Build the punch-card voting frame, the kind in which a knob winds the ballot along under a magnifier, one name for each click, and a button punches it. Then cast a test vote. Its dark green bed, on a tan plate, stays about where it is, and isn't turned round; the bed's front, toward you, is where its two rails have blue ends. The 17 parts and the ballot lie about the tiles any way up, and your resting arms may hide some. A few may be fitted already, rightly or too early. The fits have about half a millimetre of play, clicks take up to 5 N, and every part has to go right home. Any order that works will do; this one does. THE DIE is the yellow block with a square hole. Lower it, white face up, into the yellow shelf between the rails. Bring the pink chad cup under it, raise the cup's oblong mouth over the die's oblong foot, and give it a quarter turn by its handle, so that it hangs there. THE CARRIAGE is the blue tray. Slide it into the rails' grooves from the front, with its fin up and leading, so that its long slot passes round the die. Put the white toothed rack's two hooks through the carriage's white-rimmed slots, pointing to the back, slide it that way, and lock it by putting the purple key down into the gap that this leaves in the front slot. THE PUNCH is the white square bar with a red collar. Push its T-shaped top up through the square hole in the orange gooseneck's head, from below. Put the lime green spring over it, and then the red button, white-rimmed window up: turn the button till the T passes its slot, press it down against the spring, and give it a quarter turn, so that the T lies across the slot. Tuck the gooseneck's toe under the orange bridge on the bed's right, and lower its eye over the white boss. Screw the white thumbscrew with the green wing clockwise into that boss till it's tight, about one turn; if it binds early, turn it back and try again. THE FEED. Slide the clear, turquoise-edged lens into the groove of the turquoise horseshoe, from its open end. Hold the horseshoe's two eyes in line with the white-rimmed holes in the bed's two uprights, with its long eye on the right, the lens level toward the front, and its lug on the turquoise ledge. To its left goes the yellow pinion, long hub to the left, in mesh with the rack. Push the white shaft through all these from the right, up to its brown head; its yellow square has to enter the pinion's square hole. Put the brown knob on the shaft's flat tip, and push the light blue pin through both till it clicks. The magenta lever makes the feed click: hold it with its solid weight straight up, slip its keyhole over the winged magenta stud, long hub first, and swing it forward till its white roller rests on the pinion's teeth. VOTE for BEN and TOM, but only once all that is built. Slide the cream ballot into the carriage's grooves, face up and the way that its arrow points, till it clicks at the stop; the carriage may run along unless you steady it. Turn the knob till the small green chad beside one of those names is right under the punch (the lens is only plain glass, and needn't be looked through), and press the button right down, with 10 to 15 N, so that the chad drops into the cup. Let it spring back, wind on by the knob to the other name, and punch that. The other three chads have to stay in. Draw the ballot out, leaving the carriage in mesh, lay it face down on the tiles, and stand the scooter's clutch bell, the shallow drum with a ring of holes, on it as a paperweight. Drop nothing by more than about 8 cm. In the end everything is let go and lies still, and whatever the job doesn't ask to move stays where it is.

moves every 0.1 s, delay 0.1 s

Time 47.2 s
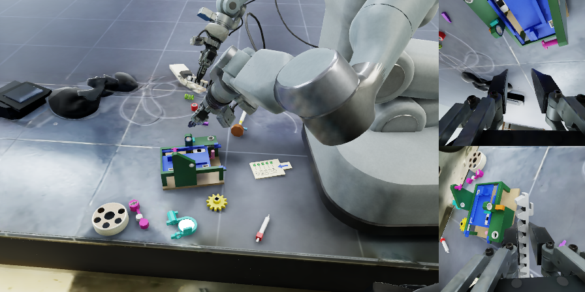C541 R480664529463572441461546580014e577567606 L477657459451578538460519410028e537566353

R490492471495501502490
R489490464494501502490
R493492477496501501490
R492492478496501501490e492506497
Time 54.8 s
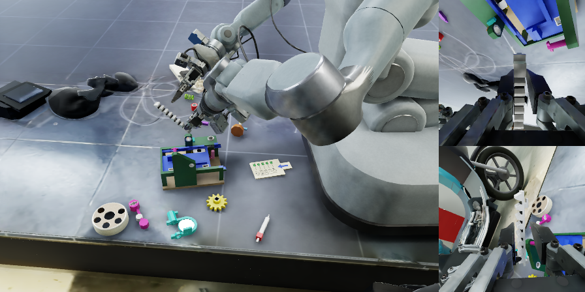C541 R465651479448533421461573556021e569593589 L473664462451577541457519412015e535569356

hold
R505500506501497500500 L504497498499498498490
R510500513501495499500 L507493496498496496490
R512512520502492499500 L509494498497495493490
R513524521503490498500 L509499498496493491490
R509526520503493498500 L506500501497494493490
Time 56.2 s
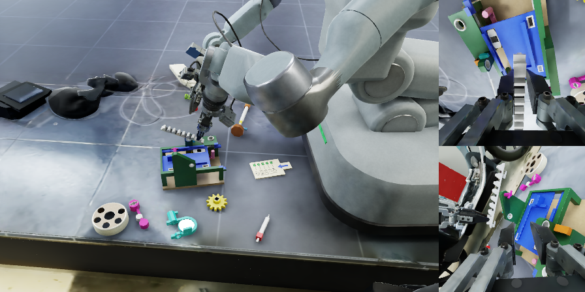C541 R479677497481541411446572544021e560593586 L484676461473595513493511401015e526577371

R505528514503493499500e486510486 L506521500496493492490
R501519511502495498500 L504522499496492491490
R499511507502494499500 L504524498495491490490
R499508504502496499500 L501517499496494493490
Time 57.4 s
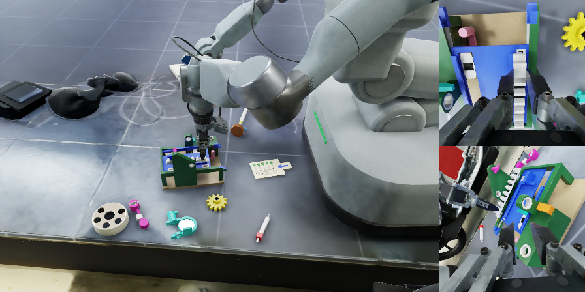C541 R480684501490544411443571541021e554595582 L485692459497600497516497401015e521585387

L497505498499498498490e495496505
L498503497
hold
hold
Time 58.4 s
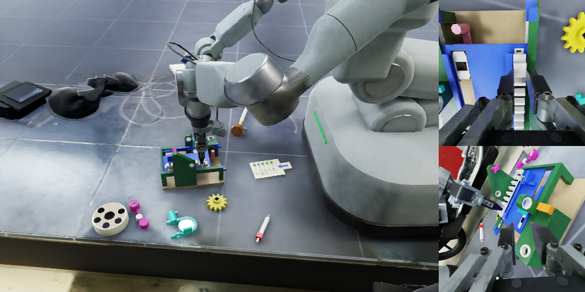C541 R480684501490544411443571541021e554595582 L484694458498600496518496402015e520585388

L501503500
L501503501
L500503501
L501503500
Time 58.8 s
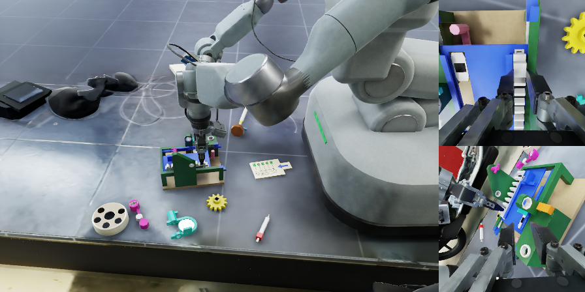C541 R480684501490544411443571541021e554595582 L484695458498600496518496402015e521586389

L501503500
L501503500
L500501500
hold
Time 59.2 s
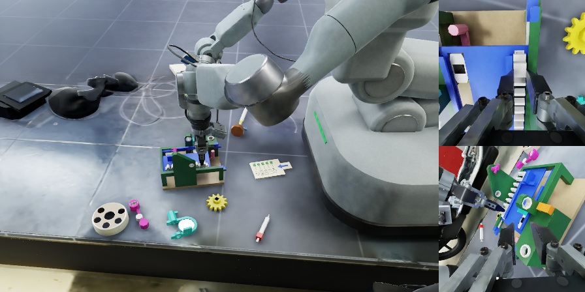C541 R480684501490544411443571541021e554595582 L484696458498600496518496402015e521586389

hold
L500502500
L500503500
L501503500
L501503500
L499502500
L498502499
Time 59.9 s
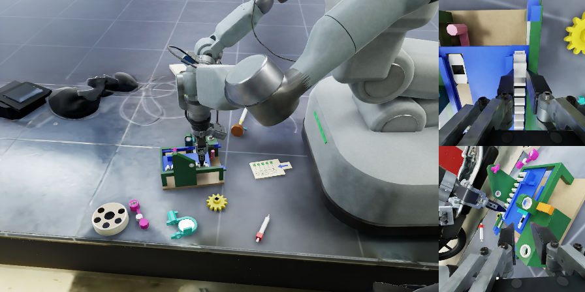C541 R480684501490544411443571541021e554595582 L484697458498600496517496402015e521586389

L497501499
L496501499
L496501499
L495501499
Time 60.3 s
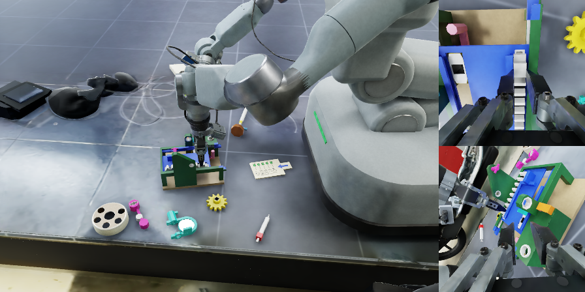C541 R480684501490544411443571541021e554595582 L484697458498600496517496402015e520586390

L495501499
L495501499
L496501499
L497501499
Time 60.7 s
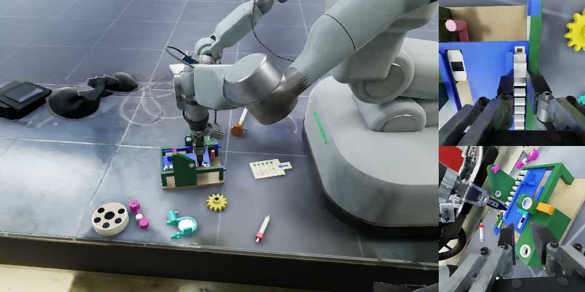C541 R480684501490544411443571541021e554595582 L483697458498600496517496402015e520586390

L498501499
L498501499
L498501499
L498501499
L498501499
L498501499
L498501499
L498501499
L498501499
L498501499
L498501499
L498501499500500501514
L498501499500500501510
L499501500500500500507
L500500503
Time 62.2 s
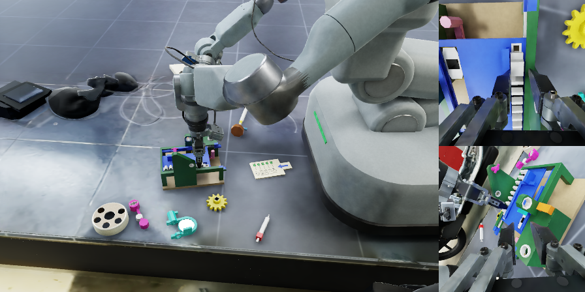C541 R480684501490544411443571541021e554595582 L482697457498600495517495402022e520586390

L500500503
L500500503
L500495503
L500490503
L500483503
L499479501
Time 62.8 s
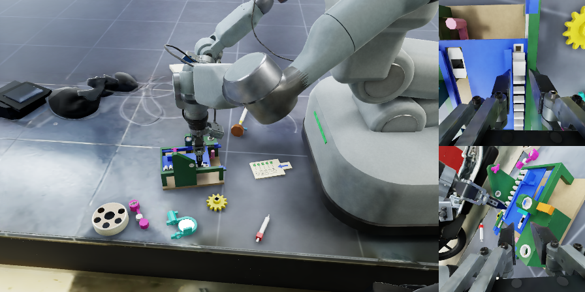C541 R480684501490544411443571541021e554595582 L482694457498600496517496402023e520585389

L499486501
L499494501
hold
hold
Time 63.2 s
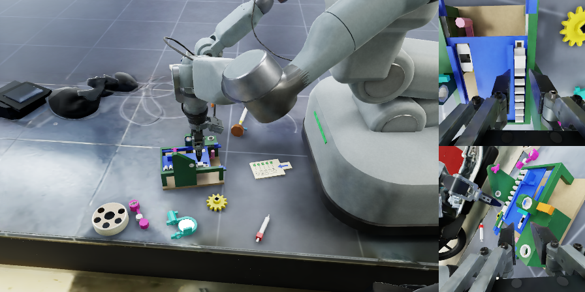C541 R480684501490544411443571541021e554595582 L482691458498600496517496402023e519583388

hold
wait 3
R500499505502503501500
R501498511504505501500
R506498515507509501500
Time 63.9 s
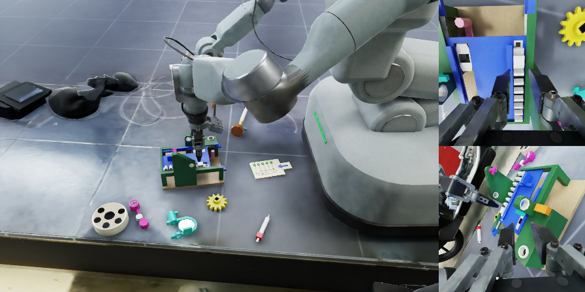C541 R479685505484548414445568549021e559593586 L482690458498600496517496402023e519583388

R506499514509512502500
R512501512510512503500
R512503511510513503500
R514506513509513502500
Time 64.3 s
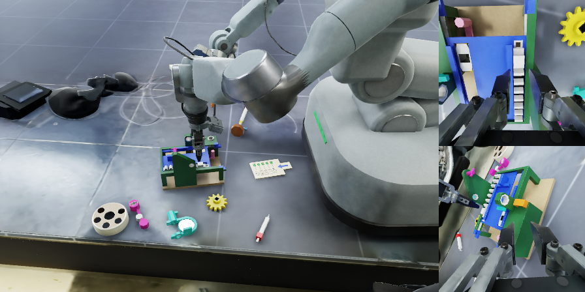C541 R481687511467559426454558567021e569588593 L482690458498600496517496402023e519583388

R515509514509513502500
R515512516510513503500
R516513516510513502500
R516515517510514502500
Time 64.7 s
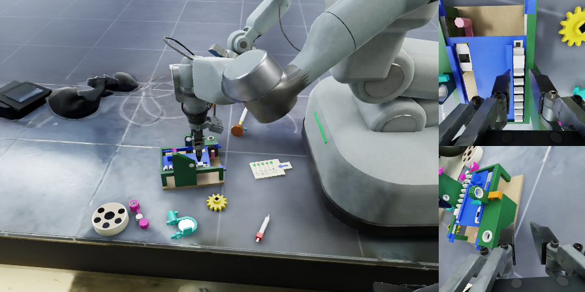C541 R487694520449569448470542585021e580585597 L482690458498600496517496402023e519583388

R515516518511514502500
R516517517511513502500
R514516515510513502500e520512492
R513517515510514502500e519516488
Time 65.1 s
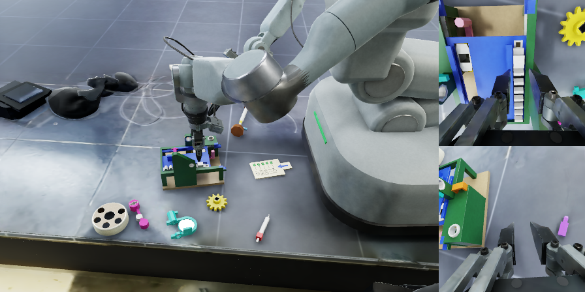C541 R491700527440573469485528595021e586587596 L482690458498600496517496402023e519583388

R511516515510514502500
R507509507505508501500
R505509505505508501500
R502511512508511502500
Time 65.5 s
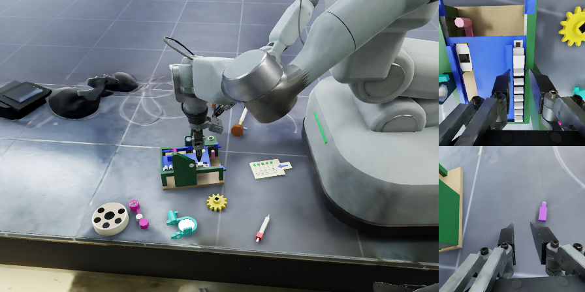C541 R493706532433574490502514599021e591594590 L482690458498600496517496402023e519583388

R505511505505508501500
R503510507506507501500
R500509509507509501500
R500509503506508501500
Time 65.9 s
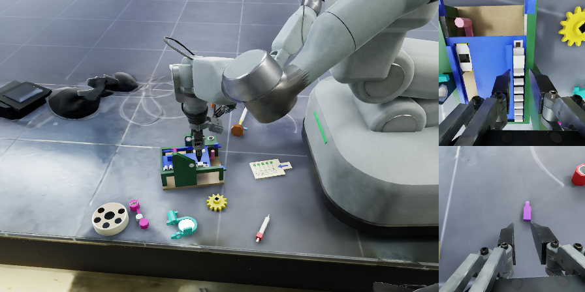C541 R494710534431573505514506599021e593599585 L482690458498600496517496402023e519583388

R499506504504505501500
R498506504503504500500
R496506505503504501500
R496506502502503501500
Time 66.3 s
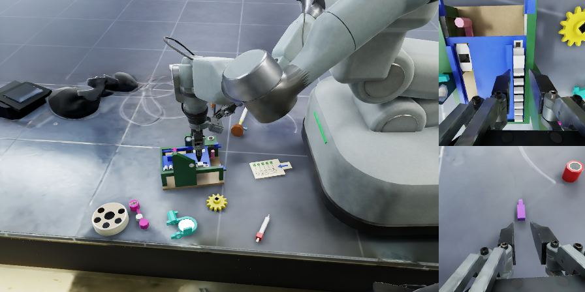C541 R492712535431571512519502598021e593603581 L482690458498600496517496402023e519583388

R498506504502503500500
R498503503
hold
R500500502
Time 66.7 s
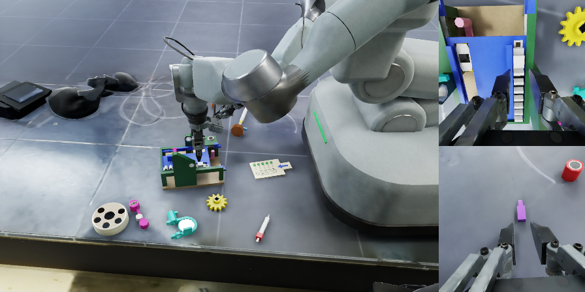C541 R492713535431571515521500598021e592606578 L482690458498600496517496402023e519583388

R500500502
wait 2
R496505502501500500500
R491509503502499500500
R493506500
R495506501
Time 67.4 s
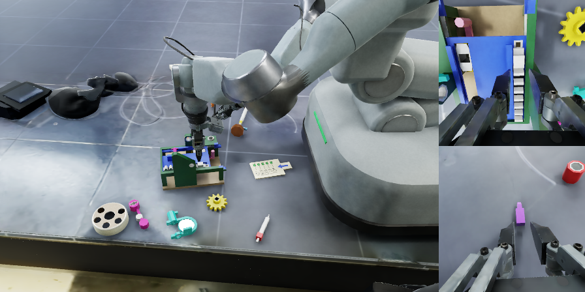C541 R489715536431571516521499598021e590607577 L482690458498600496517496402023e519583388

R495507500
R495507501
R496506501
R496506501
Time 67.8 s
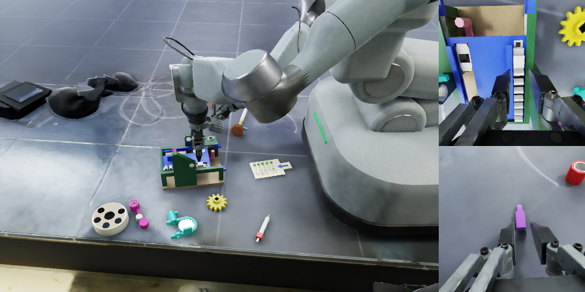C541 R487718537431571516521498598021e589608576 L482690458498600496517496402023e519583388

R497504500
R497504499
R497505499
R498503499500500500479
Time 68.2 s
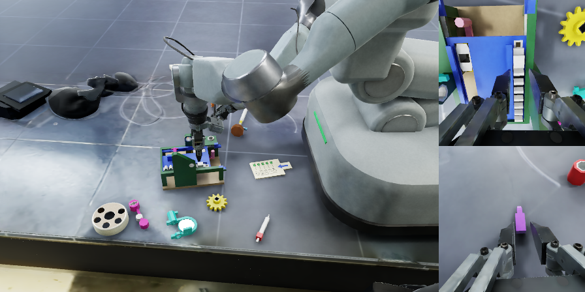C541 R486719537431571516521499598021e588609575 L482690458498600496517496402023e519583388

R500502500500500500479
R501501499500500500489
R501501499500500500490
R501501499500500500490
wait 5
R501492497498501498490 L500493500502498499500
R501484495497502497490 L501486499503496498500
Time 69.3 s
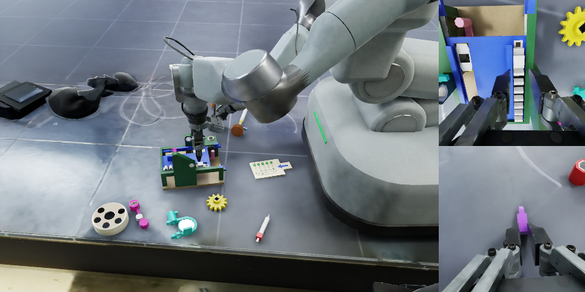C541 R486719537432572516521499598011e588609575 L483690458499600497518497402023e520583386

R498478492493506495490 L499481495506493496500
R496477488489509491490 L501479494509491494500
R494474484487509491490 L499480486509489493500
R492472482488509492490 L501482486509490493500
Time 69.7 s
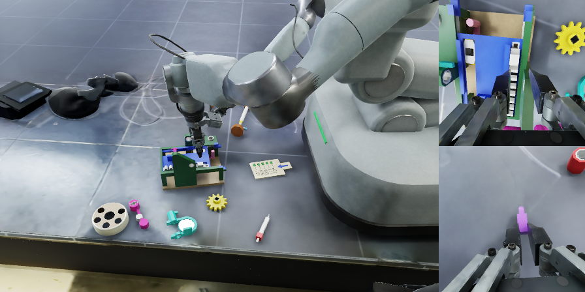C541 R488712532445582512533508594011e588608576 L484682454507599508531505405023e523580378

R493474478488509492490 L501485484509490494500e511489473
R493474473487509492490 L502487484510489494500e513490474
R494475471488509491490 L501489484509490493500
R493475470488509491490e494513481 L501492487509490493500
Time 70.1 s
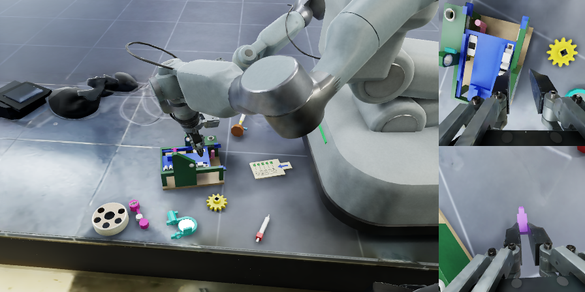C541 R488702520462592502549518585011e585610572 L485676447516595526548515413023e528577367

R493476468488509492490e493515477 L499496493507491495500
R494479469489509492490 L499500494505494496500
R494485480493506496490 L500500500503497498500
R494486480493506496490 L499501498
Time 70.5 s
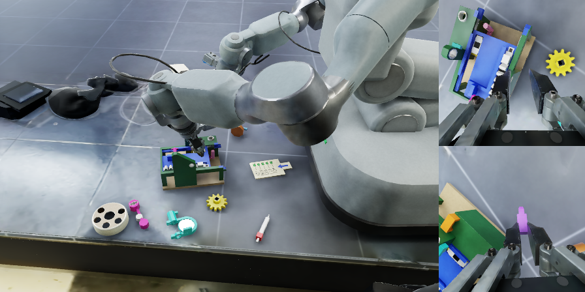C541 R488695508473596493560523576011e582615564 L485675445518593532555518418023e531577364

R499487473491508492490
R494488478493506495490
R495490480493506495490
R498490474490508492490
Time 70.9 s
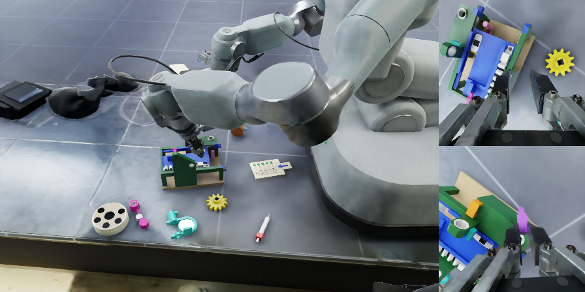C541 R488692499481597485568524569011e579618559 L485675445518593533555518418023e531577364

R496490478492506495490
R495492480493506494490e484500496
R499493472491508491490e479500495
R495493481494506495490
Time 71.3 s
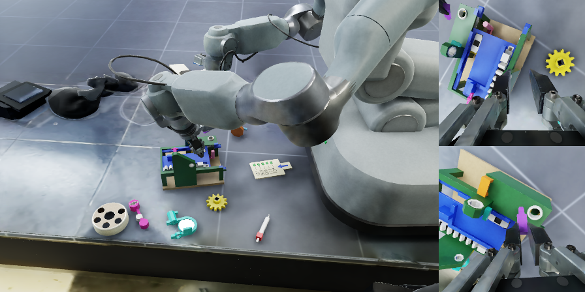C541 R487687486490596472578524557011e573619553 L485675445518593533555518418023e531577364

R498495480493506494490
R500495472490509490490e484499495
R497495468488510490490e480497497
R496498474490509490490
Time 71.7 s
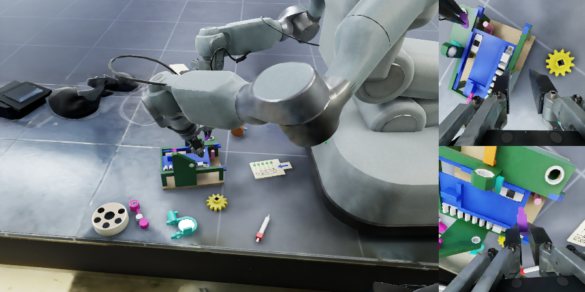C541 R487685474500591459588520544011e568620550 L485675445518593533555518418023e531577364

R499502476489509489490
R497502476488510490490e490499496
R497505483489511490490e490497503
R498507488491509490490
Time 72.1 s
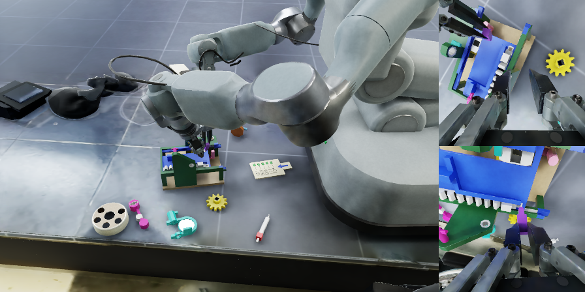C541 R487685463507582443595512529011e564620546 L485675445518593533555518418023e531577364

R499506493494505493490
R497505494493506494490
R496505494492507493490e497499501
R498507496494507493490e497499501
